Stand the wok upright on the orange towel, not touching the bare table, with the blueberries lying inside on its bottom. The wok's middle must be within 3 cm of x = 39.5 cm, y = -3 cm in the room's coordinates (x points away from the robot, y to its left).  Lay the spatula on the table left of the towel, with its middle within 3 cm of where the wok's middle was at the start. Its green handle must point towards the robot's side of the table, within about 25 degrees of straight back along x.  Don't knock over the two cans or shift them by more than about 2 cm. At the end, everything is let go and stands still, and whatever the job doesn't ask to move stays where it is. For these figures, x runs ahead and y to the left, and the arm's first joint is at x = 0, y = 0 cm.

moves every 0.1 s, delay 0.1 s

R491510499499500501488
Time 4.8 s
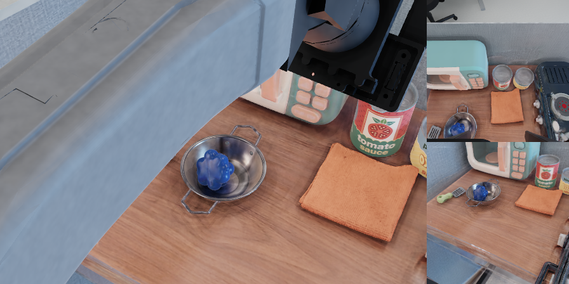C549 R524591345538568562585501447073

R483519498497500502488
R469537495494500503500
R457552493491500505506
R453561490490501505500
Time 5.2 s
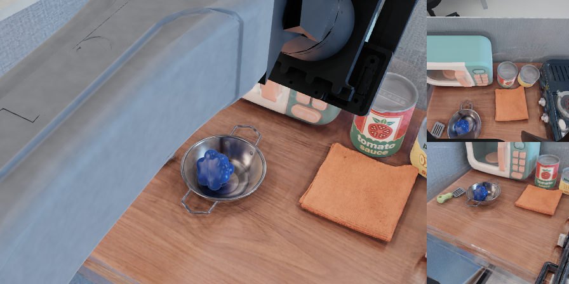C549 R516598345535571561587500450063

R455561490490503505500
R457558491492504504500
R458555493493505504500
R464549494494505503500
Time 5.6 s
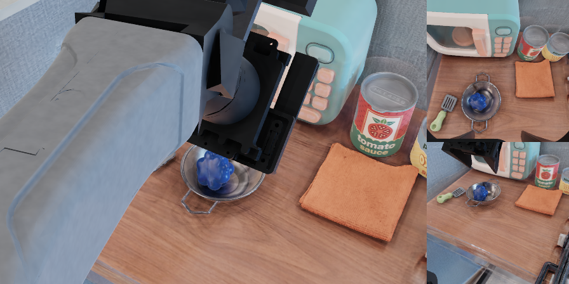C549 R499616343529579554588500453063

R469544494495506503500
R479536496496506502500
R484531495496506502500
R493521496497505501500
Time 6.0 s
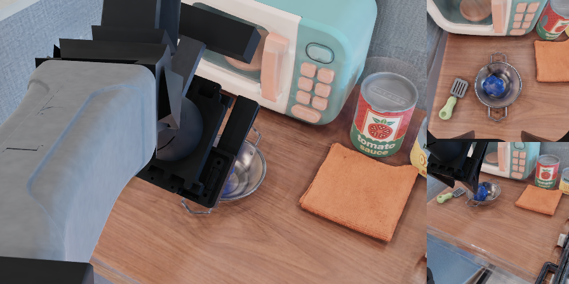C549 R490626342527582550587501452063

R498515496497504500500
R500511495497503499500
R500511494497502499500
R500511494497501500500
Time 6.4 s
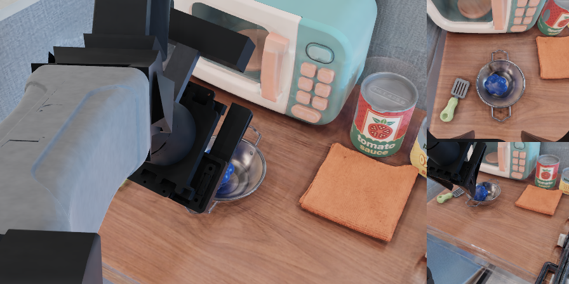C549 R489627343529581550586501449063

R500512493496501500500
R500511493496501500500
R500508495497501500500
R500503497
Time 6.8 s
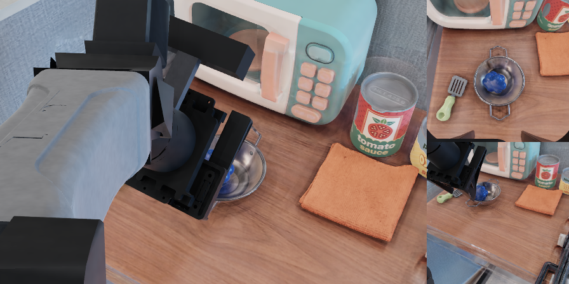C549 R489629342529583548586500448063

hold
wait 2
R502509504500498500500
R505516508
R506517509
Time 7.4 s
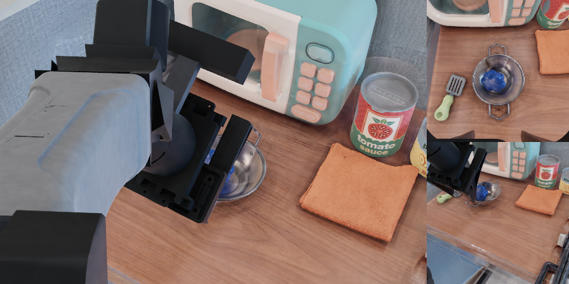C549 R489632342529583547586499448063

R506515511
R506510514503497500500
R505508515503496500500
R504508513502496500500
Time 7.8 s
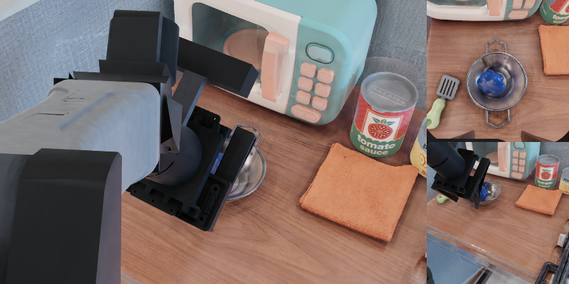C549 R491637344530584546586498449063

R504507511502497501500
R504506510502497501500
R504506509502497501500
R503507508502497501500
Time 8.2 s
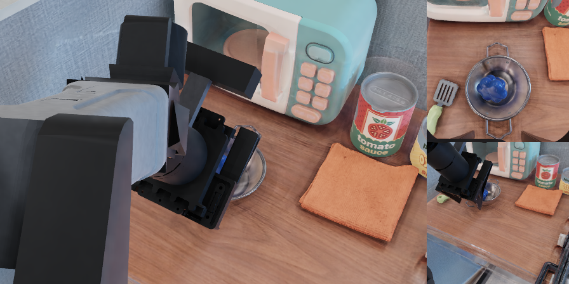C549 R492639346529583547586498449063

R503506507
R502504506
R502501505
R501500504
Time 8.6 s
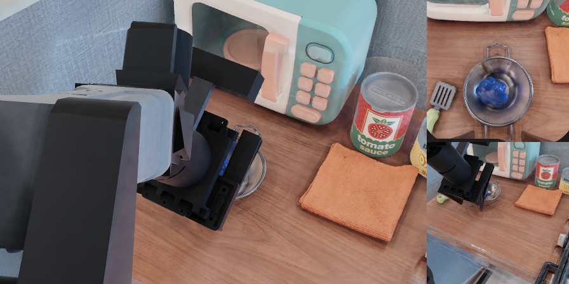C549 R492641347529583548586499450063

R501500503
R501500502
R501500502
R501500502
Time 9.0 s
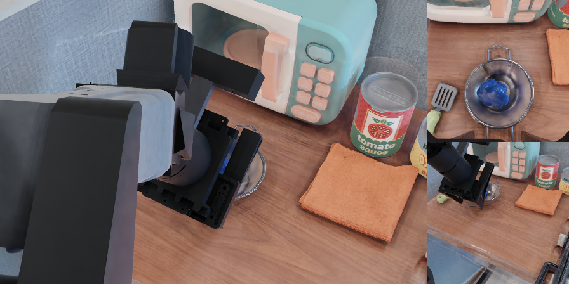C549 R493641347528583548587500450063

hold
hold
hold
hold
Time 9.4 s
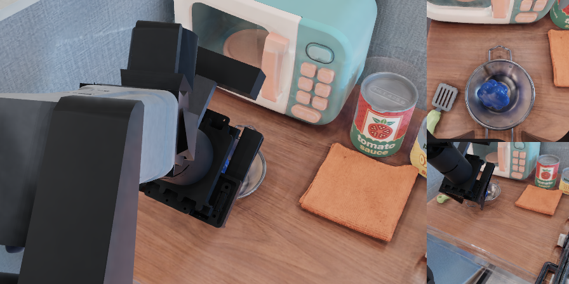C549 R493641347527583549588500452063

hold
R500500500500501500460
R500500500500501500460
R500500500500501500460
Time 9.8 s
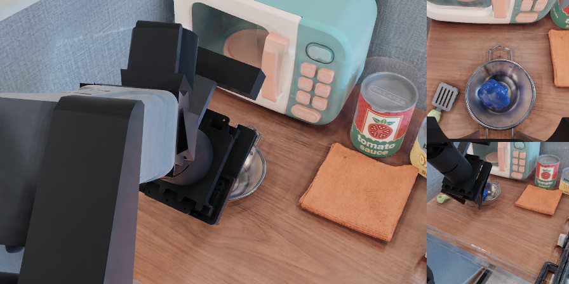C549 R493641347527583549588500452033

R501499500500501500468
R501499500500501500468
R500500500500501500468
R501492500
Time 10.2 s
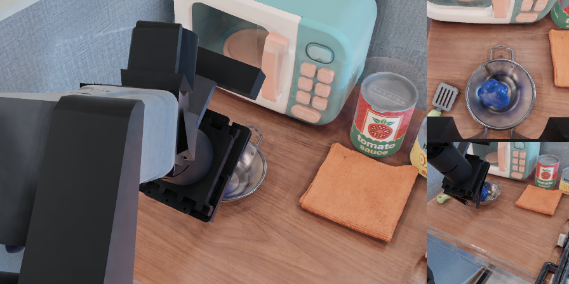C549 R493641347527583549588500452032

R501483500
R501476500
R501469501
R501472503
R501479503
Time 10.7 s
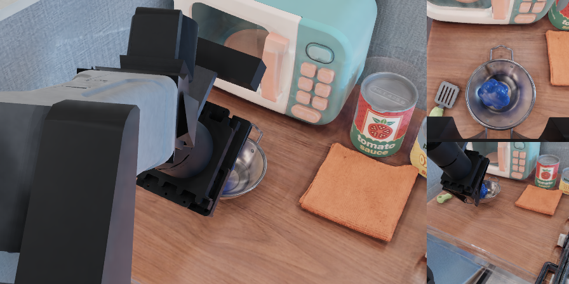C549 R493636347527584547588499452032

R501487501
R501491501
R501490503
R501491505503500499490
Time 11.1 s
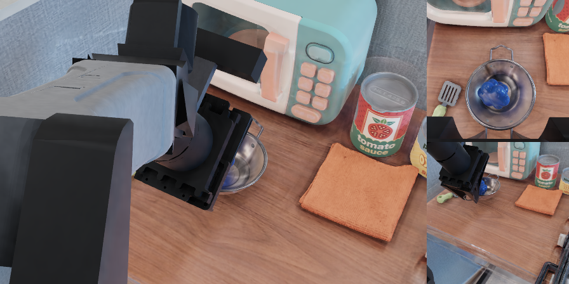C549 R492634346527584547588499452032

R501494504
R501498502
hold
hold
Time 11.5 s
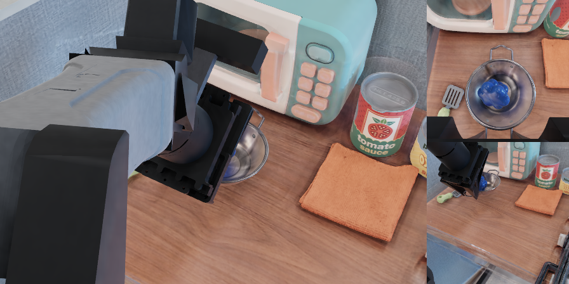C549 R493633347527583548587500451032

R508500501500504500490
R515500501500508500490
R526500500500515500490
R532501500500519500490
R536504498498521500490
R536506497497522500490
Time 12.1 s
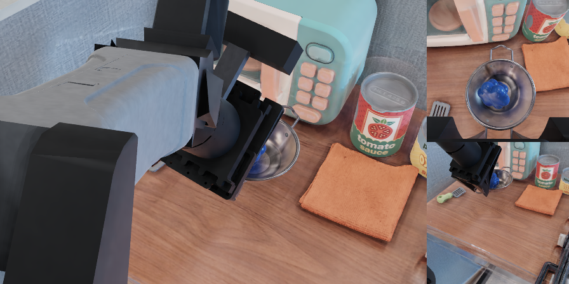C549 R503631348536582545577501437032

R536506496497522501490
R535506496498522501490
R534507496498520501490
R530508496498517501490
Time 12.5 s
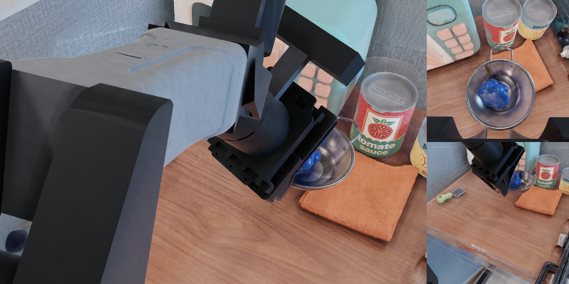C549 R515631347545582535561500421032

R524509497498513501490
R517513497498508501490
R512515498498504501490
R508516499
